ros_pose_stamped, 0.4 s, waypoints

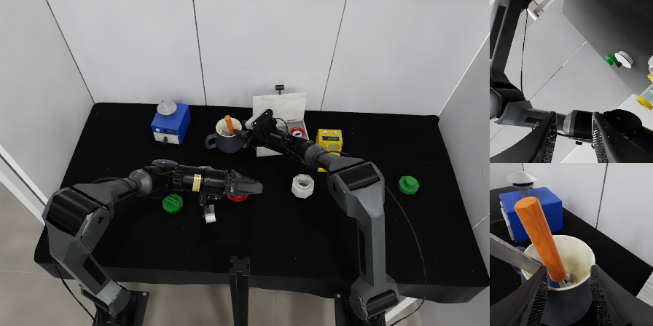R 497 9 105, 60 74 -31, 78 -63 2, 35. L 233 -32 189, -1 -98 -19, 69 13 -71, 30. Camera -243 -19 961, 58 1 -81, 2 -100 0
right_pose: {position: {x: 0.4972, y: 0.0090, z: 0.1052}, orientation: {x: -0.727, y: -0.356, z: -0.534, w: 0.245}}
right_gripper: {position: 0.0352}
left_pose: {position: {x: 0.2335, y: -0.0320, z: 0.1886}, orientation: {x: 0.294, y: 0.715, z: -0.591, w: 0.232}}
left_gripper: {position: 0.0299}

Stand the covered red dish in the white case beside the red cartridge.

right_pose: {position: {x: 0.4744, y: -0.0201, z: 0.1268}, orientation: {x: -0.718, y: -0.358, z: -0.543, w: 0.247}}
right_gripper: {position: 0.0364}
left_pose: {position: {x: 0.2337, y: -0.0321, z: 0.1886}, orientation: {x: 0.293, y: 0.715, z: -0.591, w: 0.232}}
left_gripper: {position: 0.0303}
